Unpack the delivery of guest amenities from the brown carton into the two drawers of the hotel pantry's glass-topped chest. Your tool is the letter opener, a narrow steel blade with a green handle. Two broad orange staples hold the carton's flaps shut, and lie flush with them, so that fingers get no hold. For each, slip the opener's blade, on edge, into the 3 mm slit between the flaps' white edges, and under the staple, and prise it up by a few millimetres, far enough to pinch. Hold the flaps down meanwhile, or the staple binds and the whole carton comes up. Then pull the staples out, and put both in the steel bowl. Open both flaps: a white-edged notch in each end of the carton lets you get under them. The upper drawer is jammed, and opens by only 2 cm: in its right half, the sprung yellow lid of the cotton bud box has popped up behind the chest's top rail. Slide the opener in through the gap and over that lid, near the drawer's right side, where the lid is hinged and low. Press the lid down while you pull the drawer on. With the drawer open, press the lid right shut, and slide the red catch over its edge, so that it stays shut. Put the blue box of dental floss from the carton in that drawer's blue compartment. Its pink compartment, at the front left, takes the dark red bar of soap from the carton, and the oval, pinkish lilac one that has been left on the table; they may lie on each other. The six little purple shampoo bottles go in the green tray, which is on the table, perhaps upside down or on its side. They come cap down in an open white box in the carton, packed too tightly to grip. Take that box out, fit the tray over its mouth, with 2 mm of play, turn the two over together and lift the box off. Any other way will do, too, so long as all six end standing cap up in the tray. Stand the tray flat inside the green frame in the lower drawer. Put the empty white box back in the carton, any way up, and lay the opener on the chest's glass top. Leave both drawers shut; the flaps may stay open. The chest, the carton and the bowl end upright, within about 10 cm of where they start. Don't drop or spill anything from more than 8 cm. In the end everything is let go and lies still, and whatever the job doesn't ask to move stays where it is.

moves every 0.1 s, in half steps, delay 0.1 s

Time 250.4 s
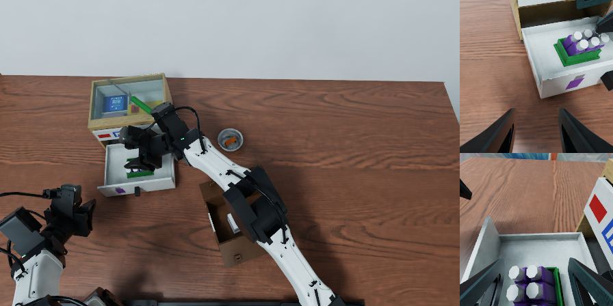C563 R425692346410543491490499599061 L404695315511560580599500486039

R502514496498498500500
R498516496
R496522496500496502500
R494530494
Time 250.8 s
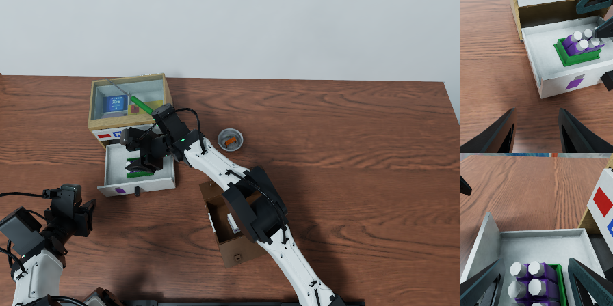C563 R425694346411544491490500599061 L404695315511560580599500486039

R494538494
R494544492
R494544492
R493544490
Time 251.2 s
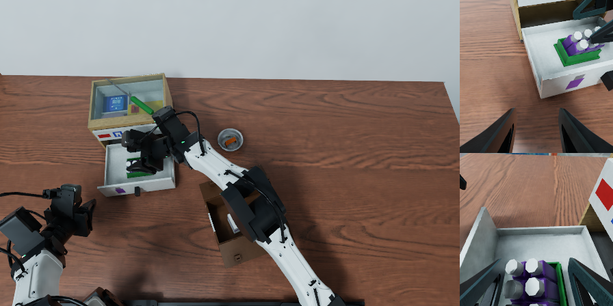C563 R425697346410543491490500599061 L404695315511560580599500486039

R493542490
R493544490
R496544492
R500544492
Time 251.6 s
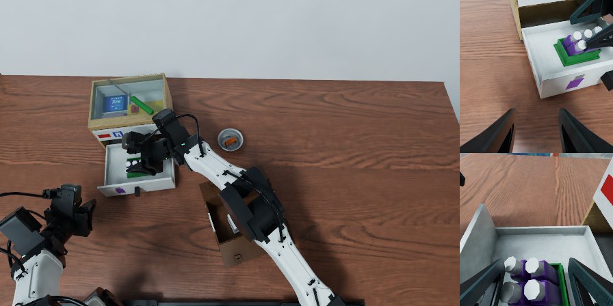C563 R424699346410542490489499599061 L404695315511560580599500486039

R500542494
R498530500
R496518504
R494514508
